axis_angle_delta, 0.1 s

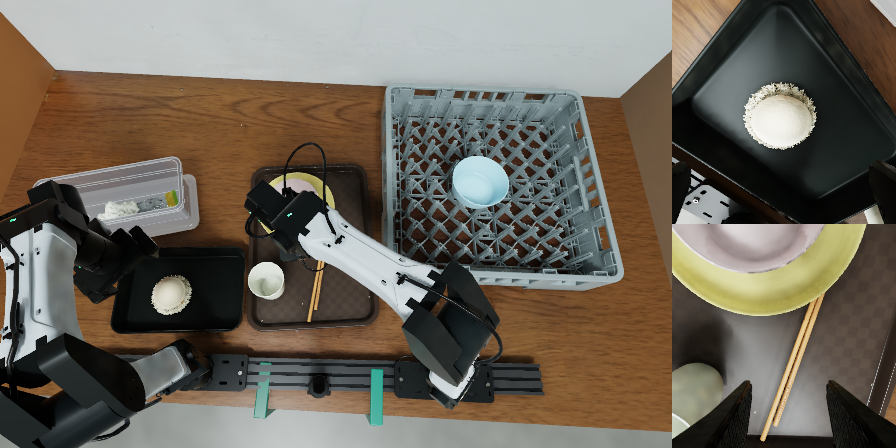R 257 34 118, 19 -1 -98, 20 -98 5, 45. L 183 374 136, -1 -1 -100, 77 -64 0, 94. Camera 35 -22 841, 35 0 -94, 4 -100 1

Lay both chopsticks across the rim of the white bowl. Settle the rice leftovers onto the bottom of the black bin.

right position: -2.1 -1.9 -2.1; rotation: 0.13 0.17 -0.98 21.3; gripper: 4.6
left position: -3.1 -2.7 -2.3; rotation: 0.07 -0.04 -1.00 20.6; gripper: 9.5
